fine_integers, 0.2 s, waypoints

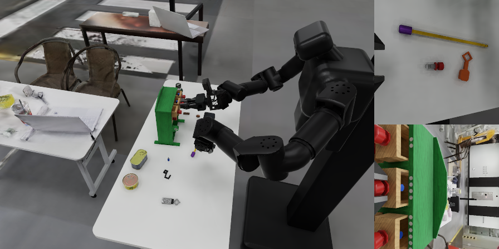R 596 -38 219, 96 11 -25, 11 -99 0, 20. L 430 170 132, -1 -42 -91, -100 2 0, 33. Camera 330 950 1042, 17 -70 -69, -97 -24 0
59632,-3837,21938,-24304,-1412,-18797,1992,42992,17006,13217,19559,-19949,4303,3312

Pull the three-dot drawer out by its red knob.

58031,-4032,21938,-24325,-1450,-18694,1808,43046,16907,13174,19528,-19966,4294,3380
